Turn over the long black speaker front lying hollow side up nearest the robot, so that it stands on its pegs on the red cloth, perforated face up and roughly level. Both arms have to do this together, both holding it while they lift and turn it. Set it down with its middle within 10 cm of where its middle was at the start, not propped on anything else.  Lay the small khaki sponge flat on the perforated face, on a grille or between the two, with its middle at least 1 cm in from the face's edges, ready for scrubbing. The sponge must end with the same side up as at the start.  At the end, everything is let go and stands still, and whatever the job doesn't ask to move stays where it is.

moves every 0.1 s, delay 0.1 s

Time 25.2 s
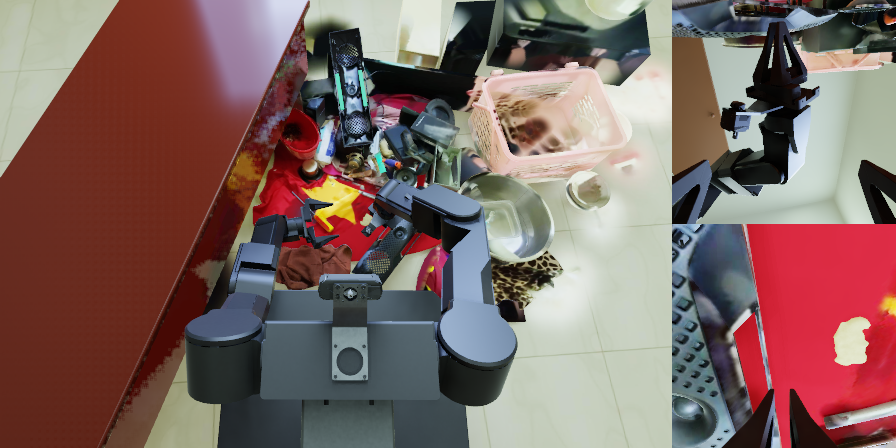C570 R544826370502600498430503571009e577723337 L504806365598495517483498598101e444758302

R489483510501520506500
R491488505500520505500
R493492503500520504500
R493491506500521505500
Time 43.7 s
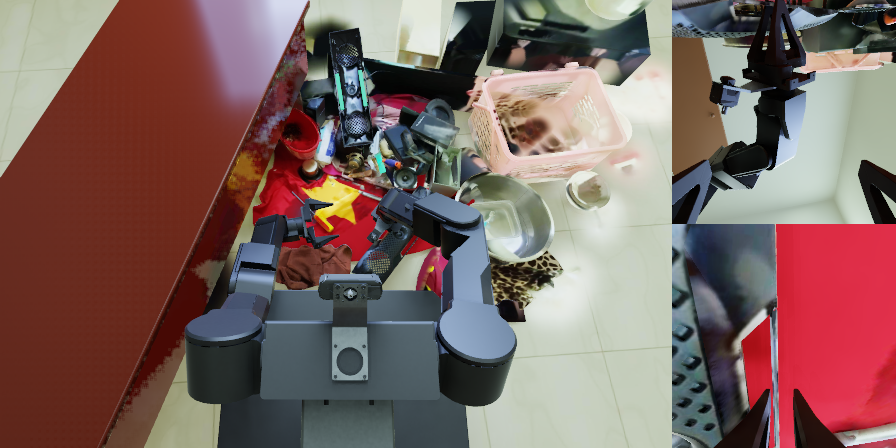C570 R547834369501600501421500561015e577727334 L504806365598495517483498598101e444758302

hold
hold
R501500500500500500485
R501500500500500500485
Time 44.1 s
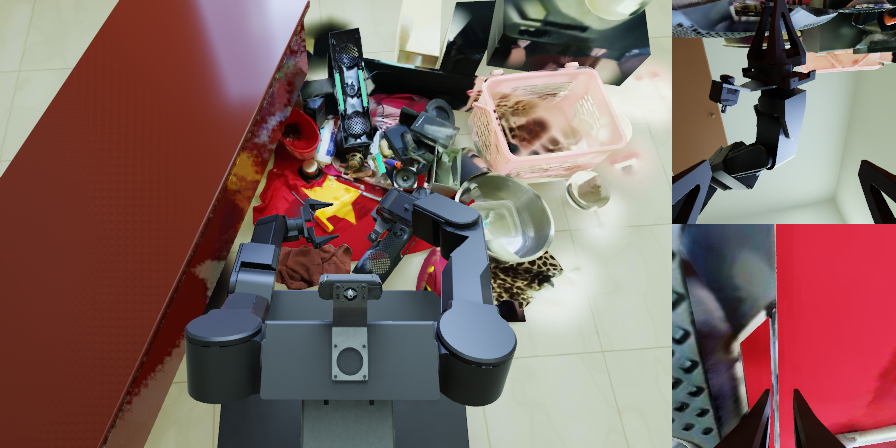C570 R547834369501600501421500561004e577727334 L504806365598495517483498598101e444758302

hold
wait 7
R499500497
R498499494500501500497
R497500494
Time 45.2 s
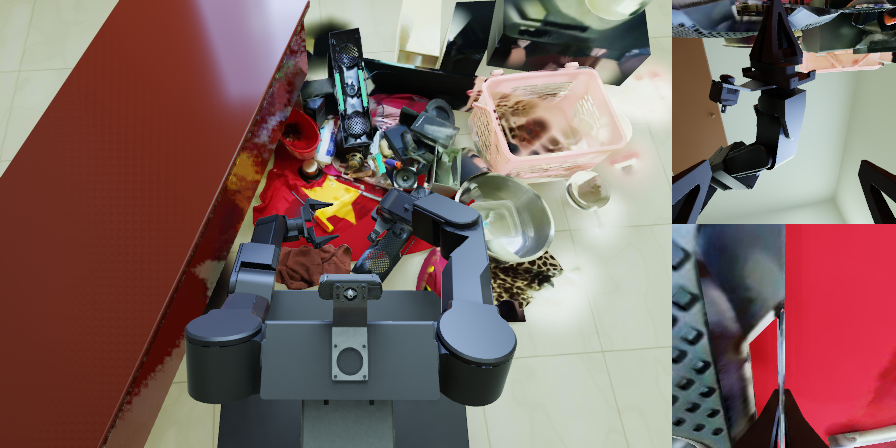C570 R547834369502600502421500561003e577727334 L504806365598495517483498598101e444758302

R496500492
R496500492499502502497
R496500492499502502497
R495500494
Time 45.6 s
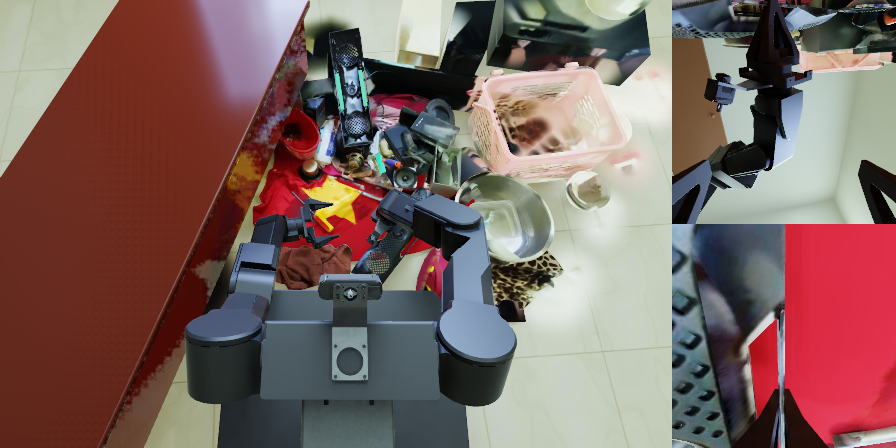C570 R548834368503600503422501563003e578728334 L504806365598495517483498598101e444758302

R495500495
R495500495
R495500495
R495500495
R496500497
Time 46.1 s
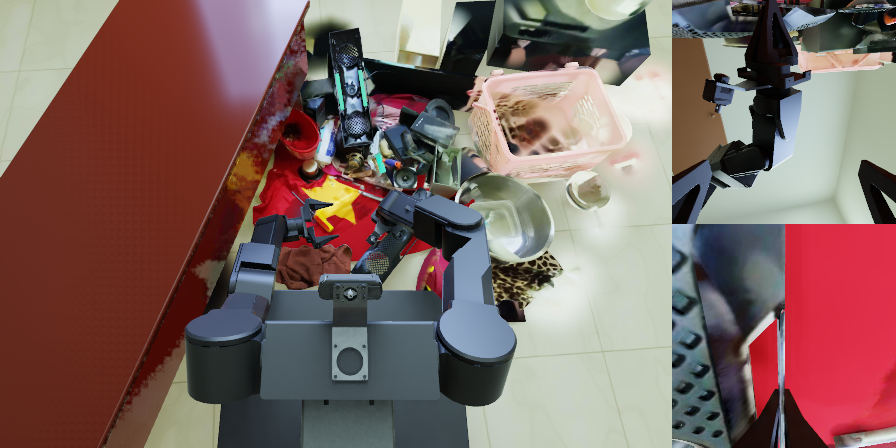C570 R547834367502600502422500563003e579728333 L504806365598495517483498598101e444758302

R498500498
hold
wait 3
R499499501500500501514
R498498501500500500508
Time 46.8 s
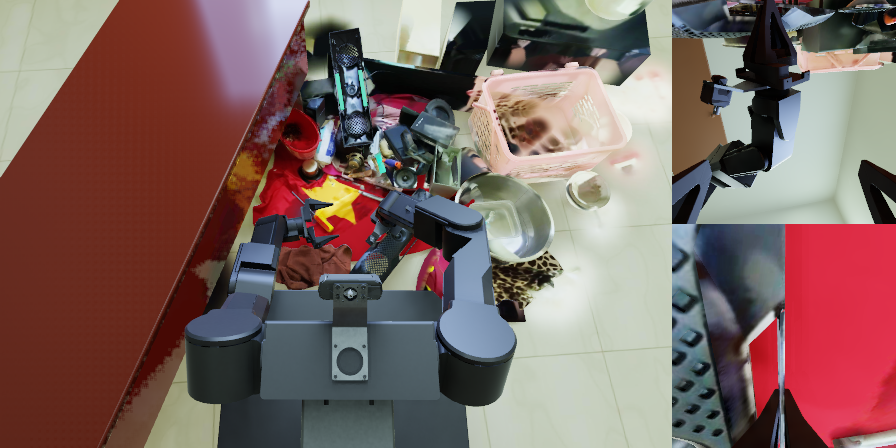C570 R546834367501600502422500563003e579728333 L504806365598495517483498598101e444758302

R498494503500500500506
R496490505
R495484508
R495479511
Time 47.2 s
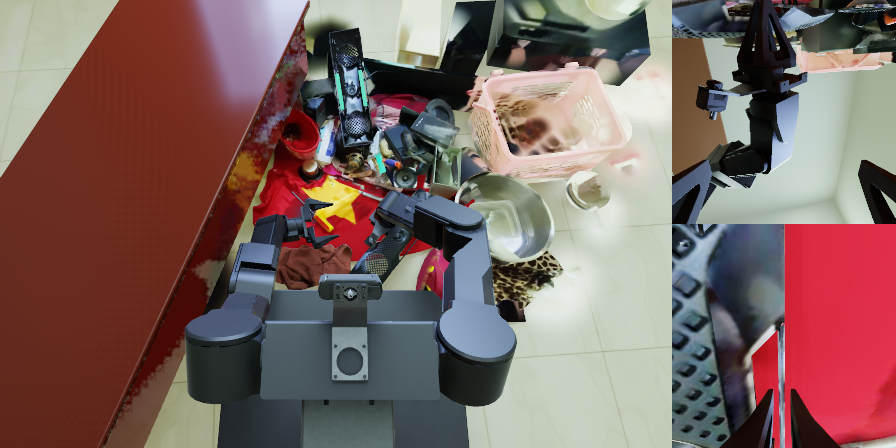C570 R545833365501600499422501563011e580728333 L504806365598495517483498598101e444758302

R495464516
R493452518
R493444517503499501500
R493442514503498501500
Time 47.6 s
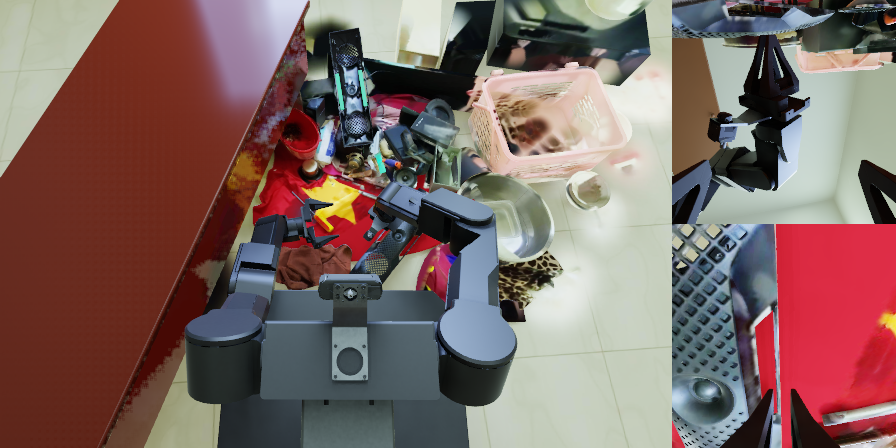C570 R544819367502600498423503564011e585722335 L504806365598495517483498598101e444758302

R494462511503498502500
R496482509503499502500
R499496505
R500498504
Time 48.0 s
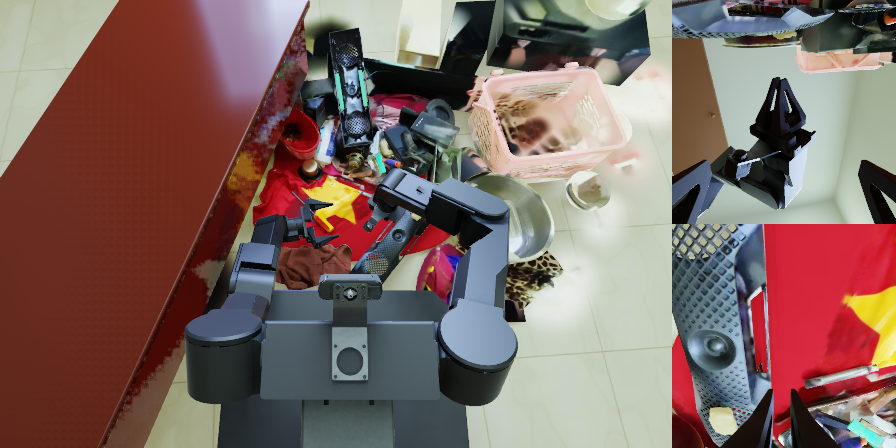C570 R542810369500600501422500563011e589717336 L504806365598495517483498598101e444758302

R501498504
R501498503
R501498504
R501498503
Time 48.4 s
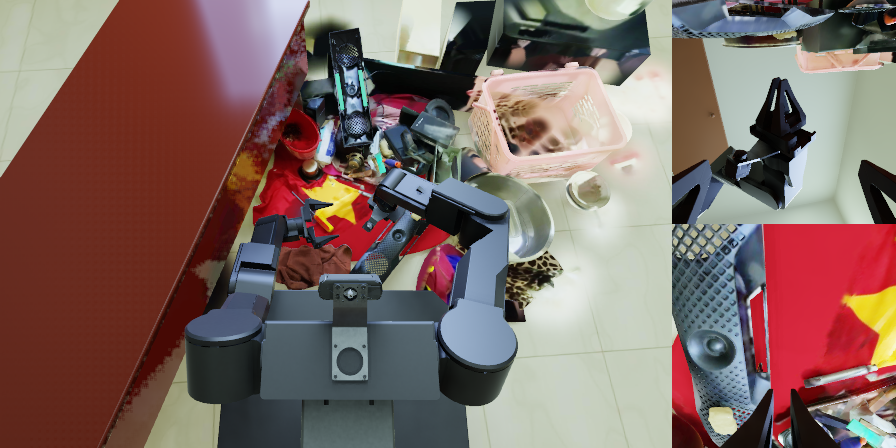C570 R542810369500600501422500563011e589717336 L504806365598495517483498598101e444758302

R501499502
hold
hold
hold
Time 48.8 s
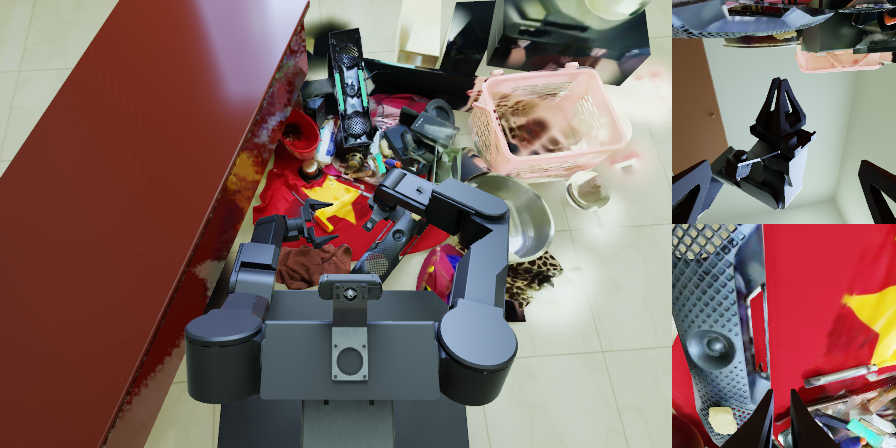C570 R542810369500600501422500563011e589717336 L504806365598495517483498598101e444758302

hold
hold
hold
hold
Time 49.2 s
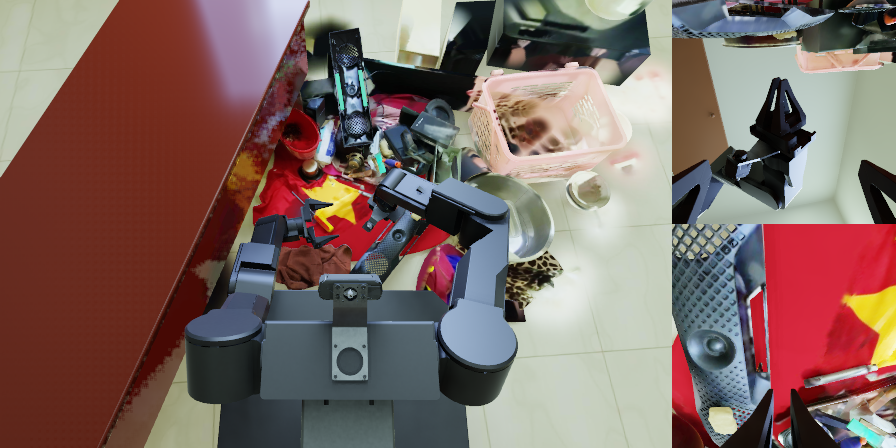C570 R542810369500600501422500563011e589717336 L504806365598495517483498598101e444758302

done
